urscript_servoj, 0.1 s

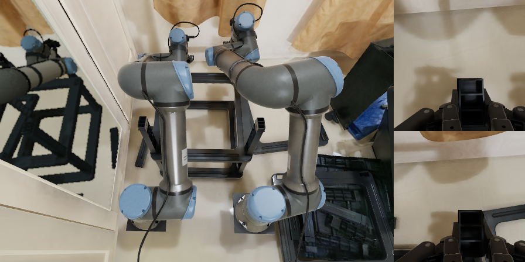R joints -75 -125 -85 -35 83 13, 802 -168 378, 45 0 -89, 0 -100 0, 27. L joints -88 -137 -79 -32 89 1, 824 116 257, 37 0 -93, 0 -100 0, 27. Camera -145 -7 1245, 47 3 -88, 2 -100 -2
servoj([-1.3005, -2.1749, -1.4787, -0.6080, 1.4533, 0.2299]) # right
rq_move(178) # right
servoj([-1.5353, -2.3985, -1.3766, -0.5534, 1.5594, 0.0213]) # left
rq_move(177) # left

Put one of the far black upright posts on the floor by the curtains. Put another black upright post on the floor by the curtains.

servoj([-1.2949, -2.3646, -1.4074, -0.5588, 1.4672, 0.2421]) # right
rq_move(255) # right
rq_move(255) # left
